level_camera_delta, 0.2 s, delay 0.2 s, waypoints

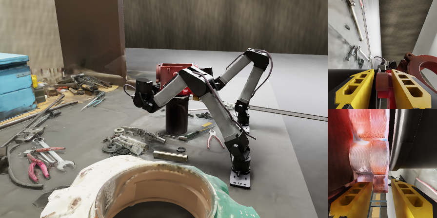R 158 349 1175, -45 0 -89, -1 100 1, 35. L -29 348 1197, 44 0 90, 2 -100 -1, 34. Camera 563, 0 35 94, 100 0 0

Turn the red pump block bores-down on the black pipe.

R502499499500502498499 L502509498498501496499
